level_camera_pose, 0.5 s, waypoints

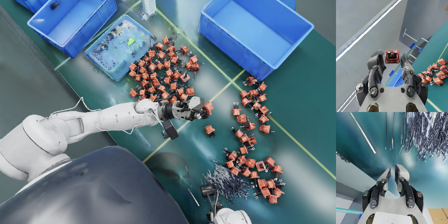R 197 986 -176, -3 100 1, 97 3 26, 11. L 126 734 199, 84 -53 -11, 42 77 -47, 42. Camera 1034, 0 97 25, 100 0 0
R549747206497600501597503526011 L532683300584447489542577453042

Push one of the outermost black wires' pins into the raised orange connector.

R550749203500600500596500528012 L532683300584447489542577453000
